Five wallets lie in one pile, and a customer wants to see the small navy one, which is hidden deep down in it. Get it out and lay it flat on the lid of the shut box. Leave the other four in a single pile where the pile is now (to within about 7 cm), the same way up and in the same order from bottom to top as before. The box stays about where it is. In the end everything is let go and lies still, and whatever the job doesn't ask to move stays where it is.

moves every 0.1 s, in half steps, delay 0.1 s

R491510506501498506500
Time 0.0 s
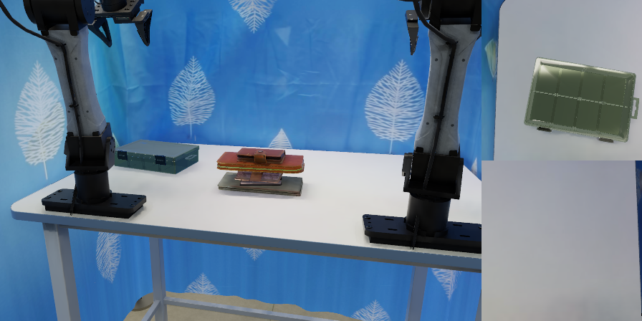C517 R604505463512588546598498478098 L429500503510585551598499482098

R484522511502496513500
R460548525503490527489
R440564535504484540489
R411588538507480558482
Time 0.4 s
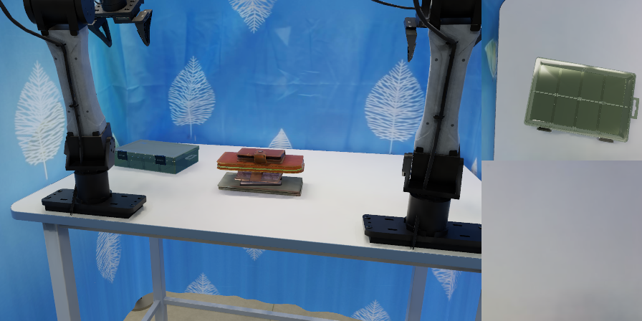C517 R602511465505589545598505480090 L429500503510585551598499482098

R386602541509474571487
R368608529506472583482
R357602521505472589487
R352600508502472594481
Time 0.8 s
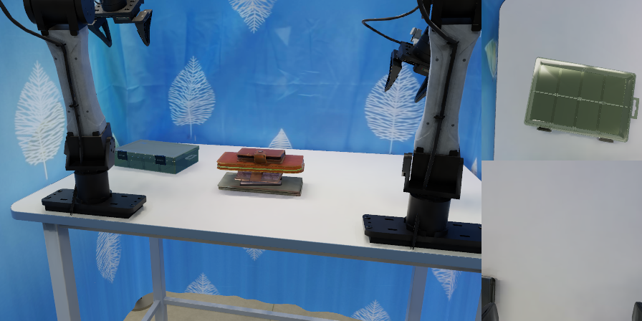C517 R590529471476586546594532489069 L429500503510585551598499482098

R348598497499472598486
R349588479496472601492
R350578465494472605500
R366558455491474600500
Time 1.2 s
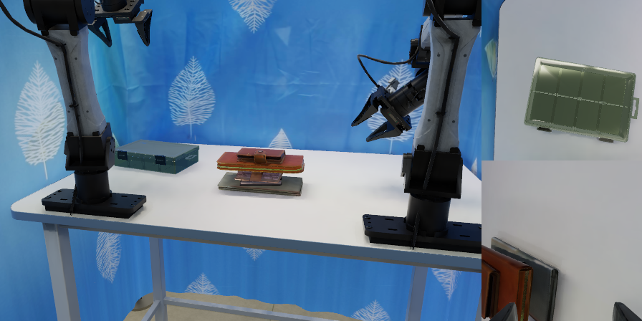C517 R569551472436566539572569500049 L429500503510585551598499482098

R379540450488474593500
R408516458491480580500
R428502461491482568500
R451492470492488553500
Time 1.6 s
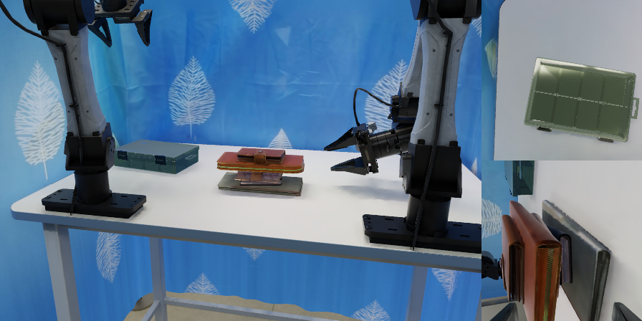C517 R548565464408531525533594502049 L429500503510585551598499482098

R462490476496490542500
R475488483496492532500
R480488486493492527500
R487488491499496518500
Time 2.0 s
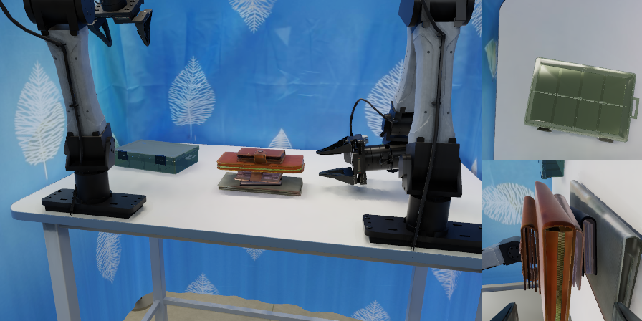C517 R543566460403515519516599499049 L429500503510585551598499482098

R491486502508498512500
R495484503506498509500
R494486497498498510500
R494488497500498508500
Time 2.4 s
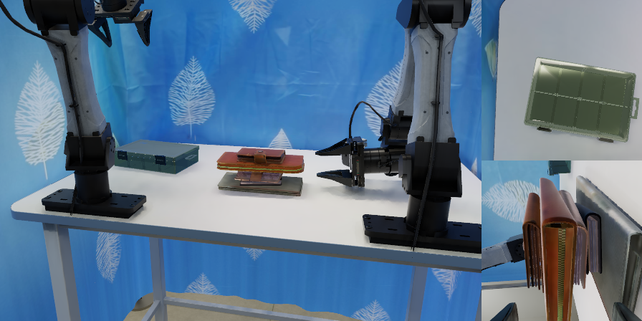C517 R542567460403512519512599499049 L429500503510585551598499482098

R496488499503498507500
R496490499503498507500
R498494502
R500496502
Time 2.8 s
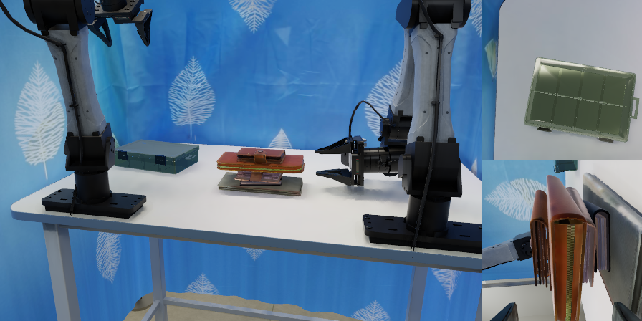C517 R542565460402509518509600499049 L429500503510585551598499482098

hold
R501502504
R501502504
hold
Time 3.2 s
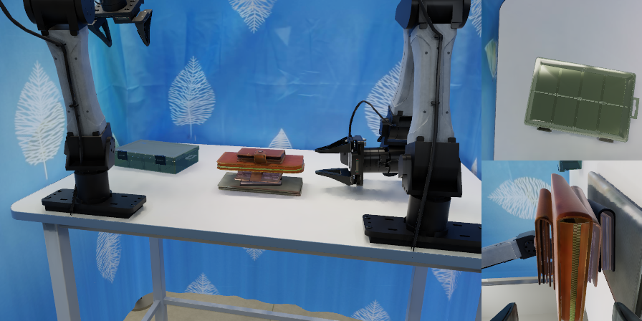C517 R541565460402508518508600500049 L429500503510585551598499482098

hold
hold
R485502503498494498500
R472502507498486498500
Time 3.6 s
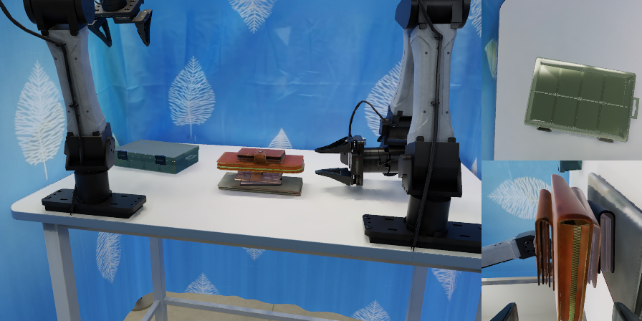C517 R541565460402508518508600501049 L429500503510585551598499482098

R453504509496478499500
R444506514496474499500
R447506508494476499500
R456504508494480499500
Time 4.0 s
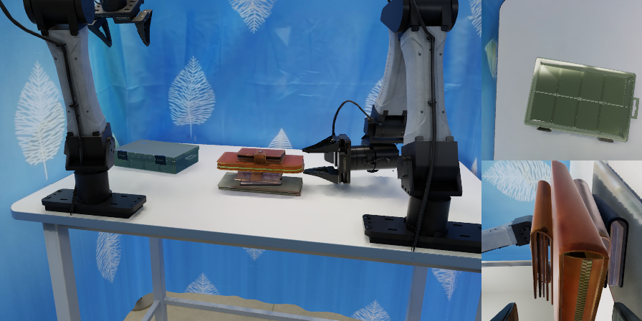C517 R533565462400508504508600503049 L429500503510585551598499482098

R470504506496488497500
R476504506500490498500
R485504503498494498500
R487504504498494498500
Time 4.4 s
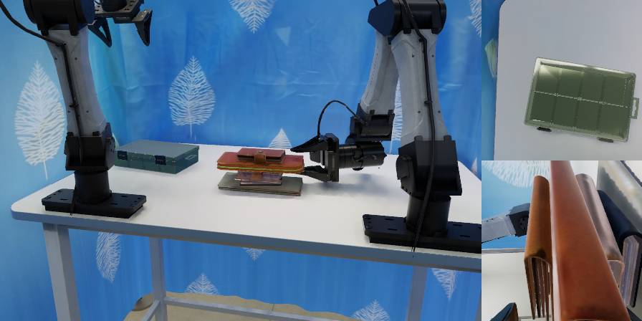C517 R528565463400508496508600503049 L429500503510585551598499482098

R494504501
R498504502
R500504502
R500504500
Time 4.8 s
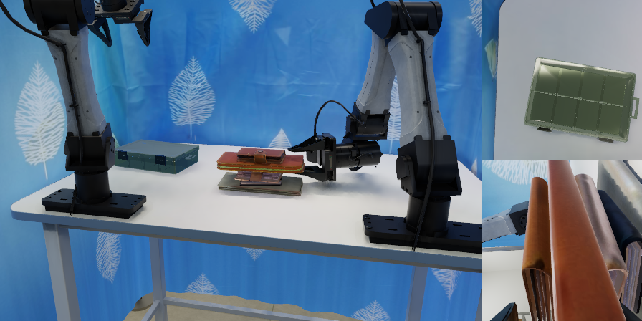C517 R527565463401508494508600500049 L429500503510585551598499482098

R500504500
R500504500
R500504500
R500504500
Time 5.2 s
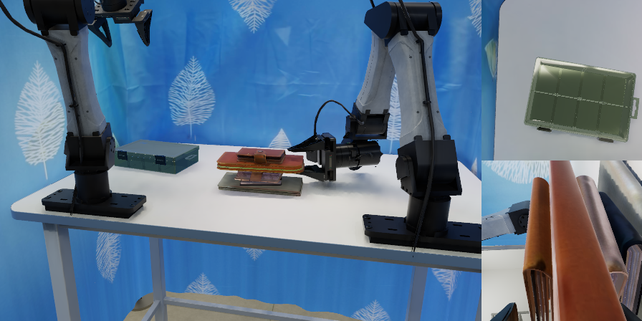C517 R527565463400508494508600502049 L429500503510585551598499482098

hold
hold
hold
hold
hold
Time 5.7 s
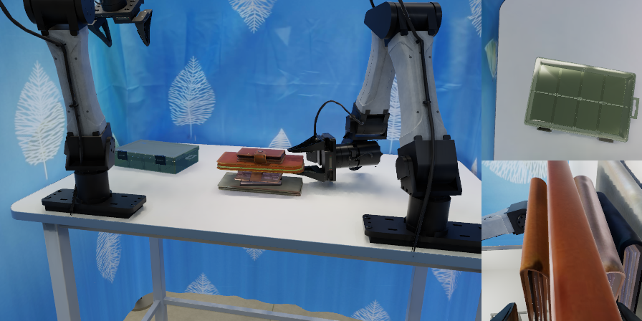C517 R527566463401509494508600502049 L429500503510585551598499482098

hold
hold
R500500500500500500481
R500500500500502500481
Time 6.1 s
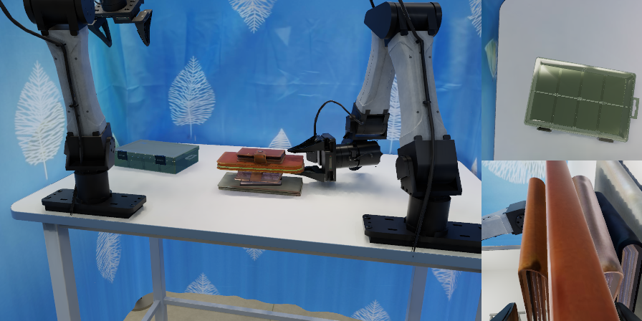C517 R527566463401509494509600502044 L429500503510585551598499482098

R500500500500500500491
R499500494
R500498492
R501498496
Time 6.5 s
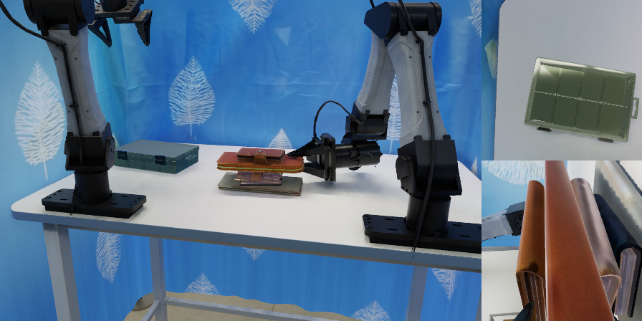C517 R527566463401509494509600502030 L429500503510585551598499482098

R501500496500500502484
R501498496502500502484
R500498498502500502492
hold
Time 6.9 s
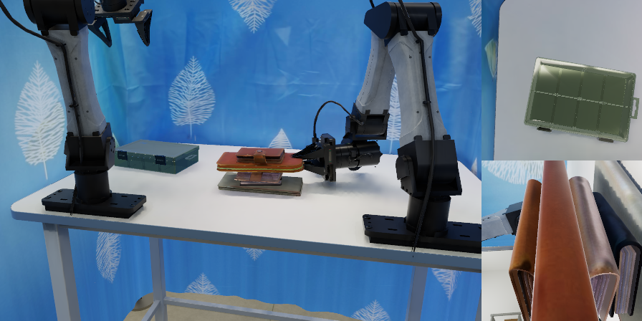C517 R527566463401509494509600502016 L429500503510585551598499482098

hold
hold
R500498500500502502485
R500498500500502502485
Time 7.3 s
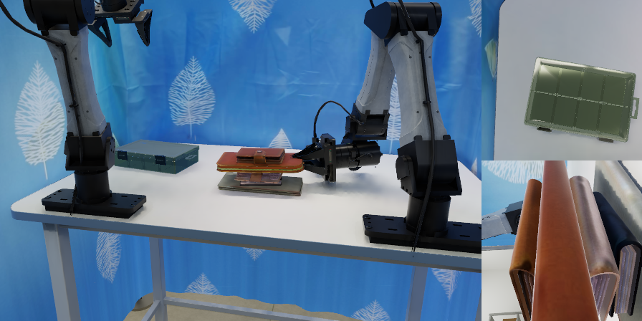C517 R527566463401509494508600503015 L429500503510585551598499482098

R500498500496500499487
R500498500496500497487
R499498504502500498487
R500494508507500497490
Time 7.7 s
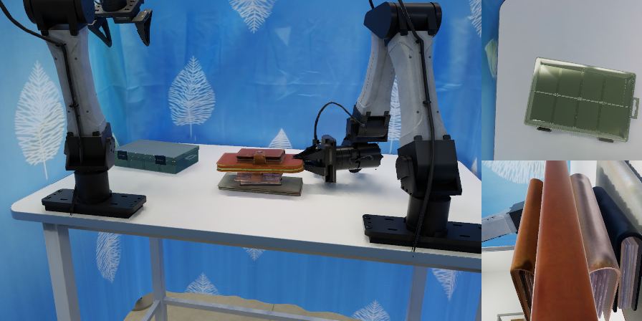C517 R527566462400507494507600499014 L429500503510585551598499482098

R501490506505500497490
R501480506505500497490
R500472508507500497490
R500466510508500500490
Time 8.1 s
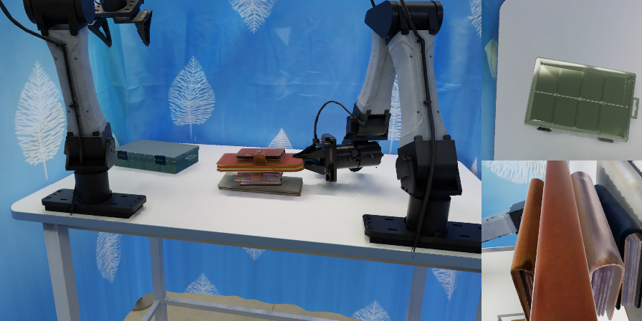C517 R527565462401508494508600498014 L429500503510585551598499482098

R500458510510500502490
R498464512509500504490
R499470514511500506490
R497476514509500508490
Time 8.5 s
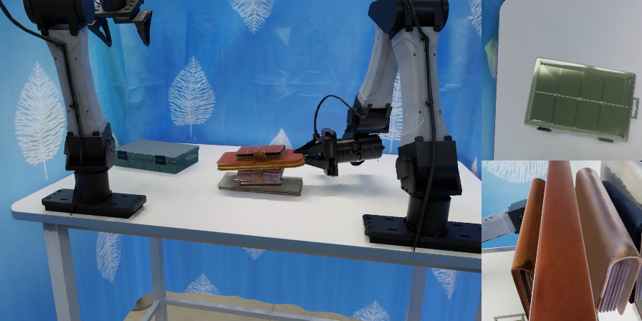C517 R527563461401511494512599498014 L429500503510585551598499482098

R497478514509500508490
R498478512509500508490
R498478512509500508490
R498478510507500507490
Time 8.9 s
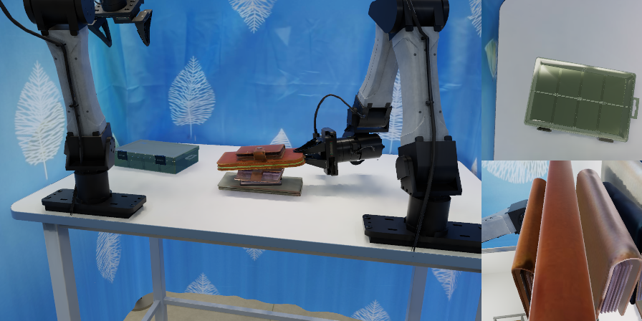C517 R527562462401512494512599498013 L429500503510585551598499482098

R498480508507500507490
R499486504505500507490
R500492502
R500496502
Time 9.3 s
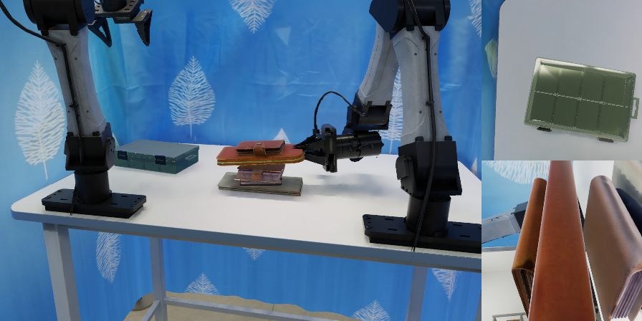C517 R527560463401510494510600501013 L429500503510585551598499482098

hold
hold
hold
hold
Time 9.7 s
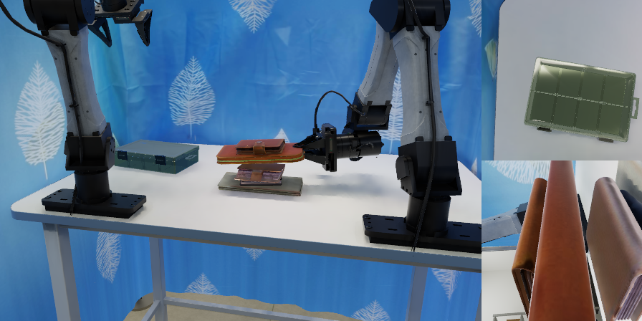C517 R527560463401509494509600501013 L429500503510585551598499482098

R507500503500504500490 L511506496500506500500
R515500509498506500490 L520512490500512502500
R531494518494514499490 L545528476500528502500
R548490528494520499490 L565534468501542504500
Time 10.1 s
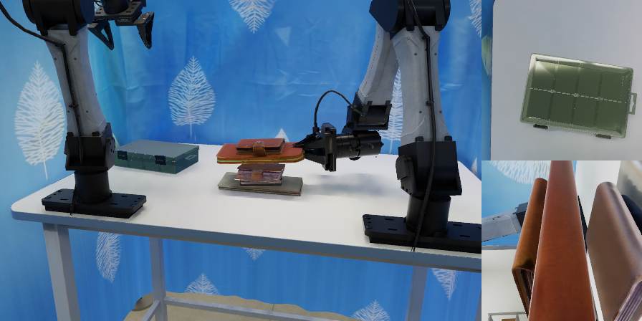C517 R527560464400509495508600504013 L432502502511586549598499479098

R574480539494530501490 L593548451501560504500
R587476544494536501490 L613558445501574504500
R603480547496540499490 L625568435501582504500
R610486544494542501490 L629572434501586504500
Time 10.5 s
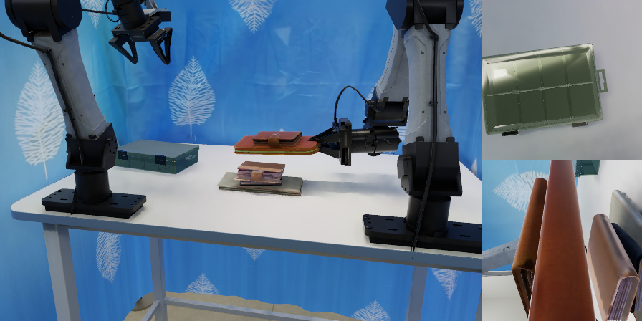C517 R539557471401508512509600504013 L448512494524588542586501449098

R613496536492542500490 L630574430499586506500
R612500532494540501490 L630576430497586506500
R600500522494536501490 L628576429497586506500
R588500517496532501490 L628582431497586506500
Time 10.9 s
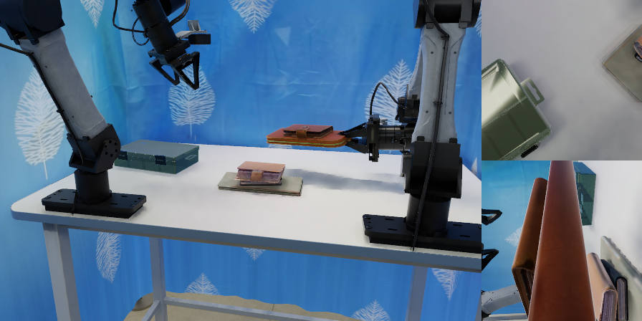C517 R555555477406508532509600500013 L468523484536589529557503418098

R570502508496524501490 L624584430495586507500
R555502503493520503490 L620582430495586507500
R541504500496514501490 L606570437495576505500
R535504501496512501490 L590560444495566503500
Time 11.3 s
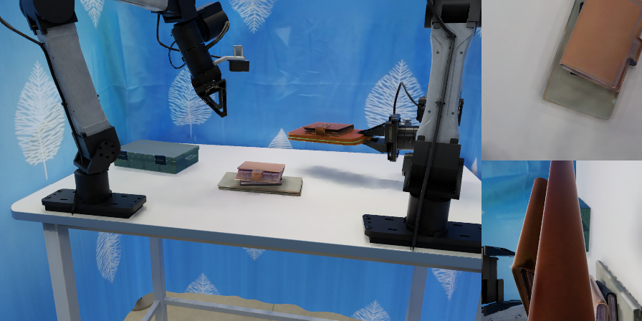C517 R568555480412508547509600499013 L493539471540591506510502401098

R527504499496510501490 L563538459498550500500
R522504500496508501490 L550520471498538498500
R515506497493506503490 L533502486501524494500
R509506498493504503490 L527492495502514492500
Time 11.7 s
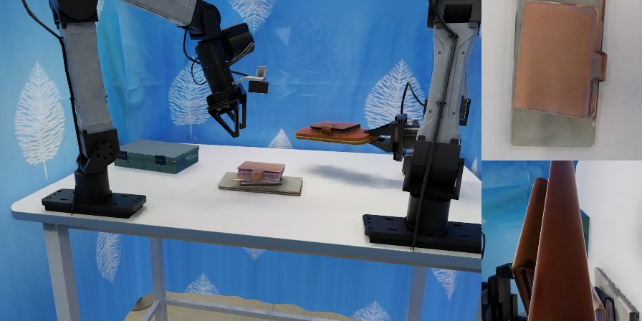C517 R572555480414508550509600499013 L501548464536593494486499401098

R507506497493504503490 L520484500502508490500
R507506497493504503490 L518484500500508492500
R505506495491504504490 L518484500500506492500
R502506492491502504490 L518486500500506492500
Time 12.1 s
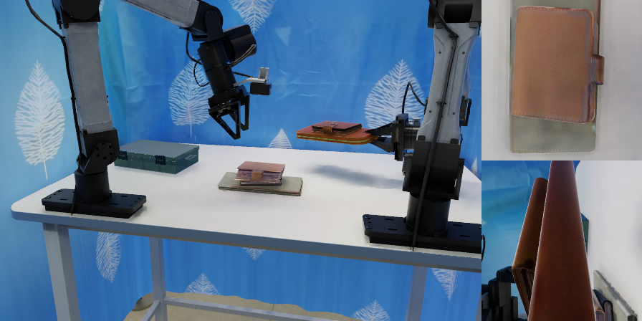C517 R573555481414508551509600499013 L502548463536593493483500402098

R500504492 L514490501499504494500
R501504496 L508494500
R502502498 L506496499
hold
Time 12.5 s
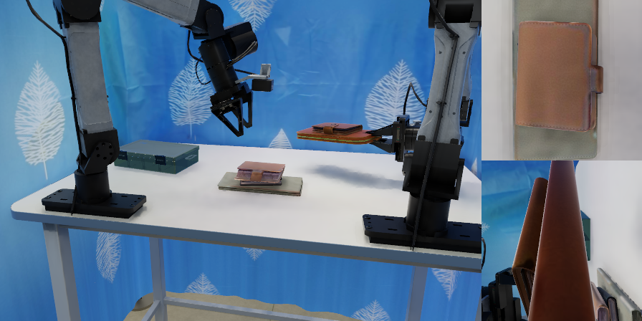C517 R573555479415508552507600495013 L504546463539592492481500402098

R502502502
R503502505
R503502505
R501504504
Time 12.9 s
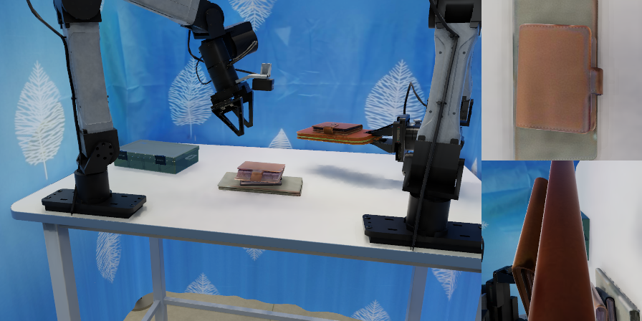C517 R573555479415508552508600497013 L504546463539592492481500402098

R500506502
R500506500
R500506500
R500504500
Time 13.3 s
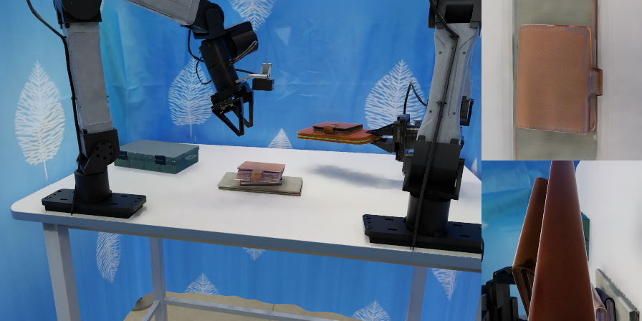C517 R573555480415508552508600497013 L504546463539592492480500402098

hold
hold
hold
L508510502502500500500
L516520501504502499500
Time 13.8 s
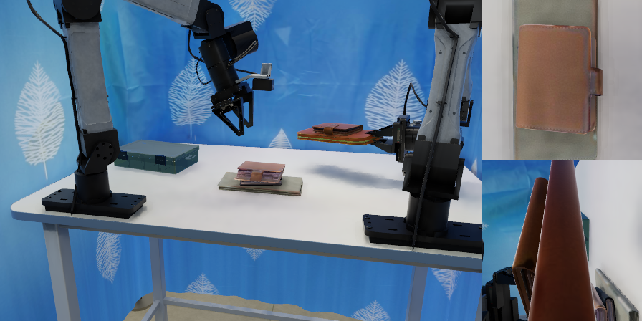C517 R573555480415508551508600497013 L505546463540591492480500402098

L531546498506506499500
L540572496508506502500
L531600490504506509500
L516612489503504517500
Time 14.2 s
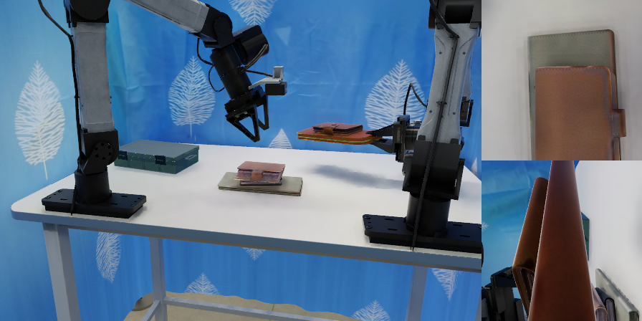C517 R573555480415508551508600497013 L514550464546589495475507403098

L494598491498500522500
L479582492495498524500
L473564495494496519500
L474554495495496517500
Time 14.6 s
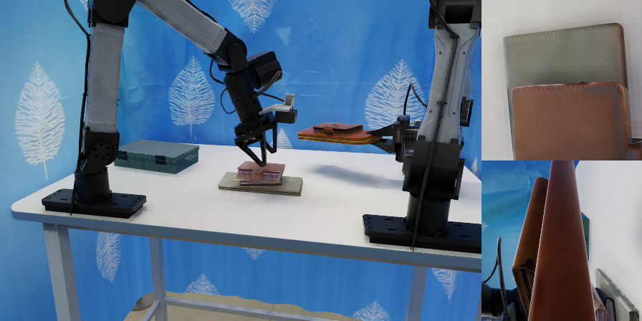C517 R573555480415508551508600497013 L517563462539592493472505404098

L474544495495496515500
L474538495497496514500
L476528495498496512500
L476524495498496510500
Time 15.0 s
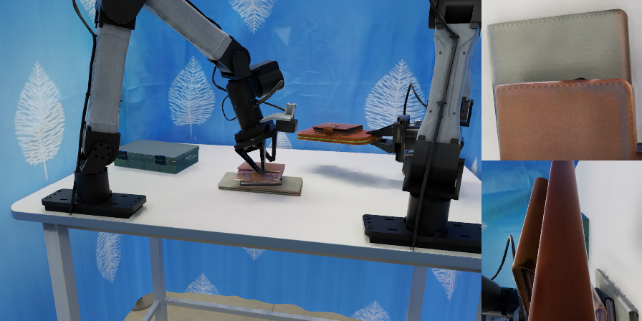C517 R573555480415508551508600497013 L517567462536593491472502404098

L478522496498496510500
L478522496498496508500
L478520496498496508500
L478520496498496510500
L480516496498498508500
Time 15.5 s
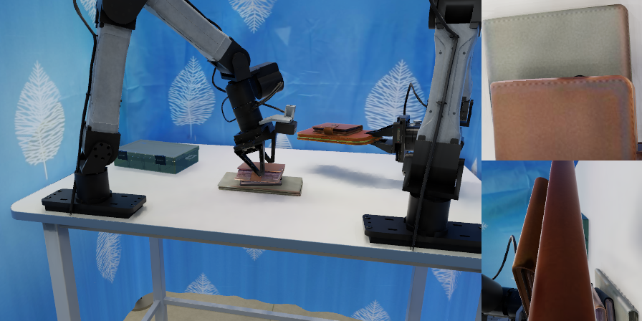C517 R573555480415509551508600496013 L516568462535593491472502404098

L486512497499498506500
L488508498
L494504499
hold
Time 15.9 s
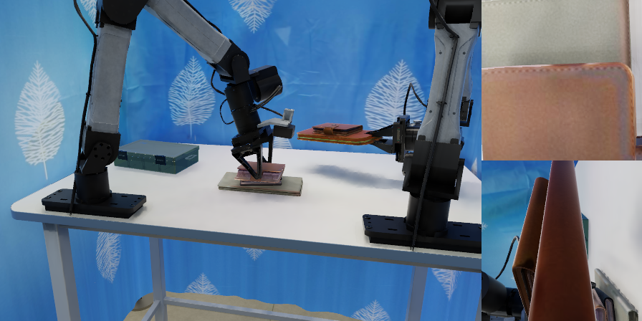C517 R573555480415509551508600496013 L514570462533594492473501404098

hold
L498500500500500500460
L500500500500500500460
L500500500500500500472
